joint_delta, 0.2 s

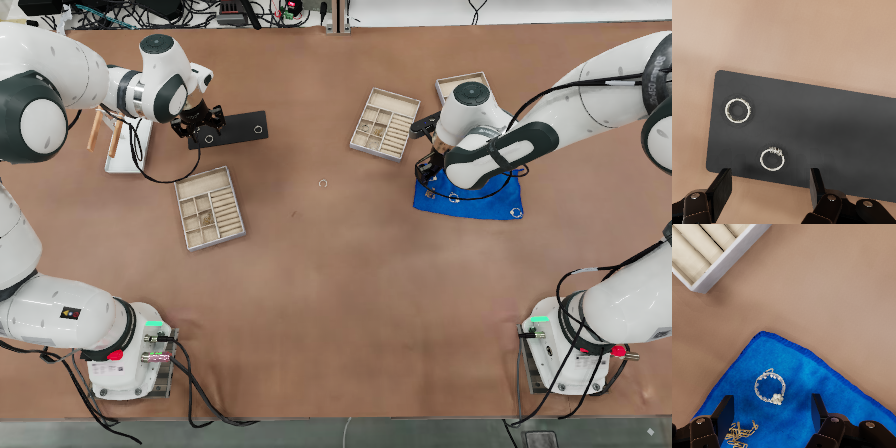R joints 13 20 18 -138 -16 156 19, 409 -260 21, -1 -1 -100, 44 -90 1, 68. L joints -11 26 -3 -124 5 151 -35, 548 395 33, 1 1 -100, 31 -95 0, 68. Camera -113 14 1035, 35 1 -93, -1 -100 -1

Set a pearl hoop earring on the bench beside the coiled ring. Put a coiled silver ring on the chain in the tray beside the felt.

R509516490516494510503499 L508533498524501506514501
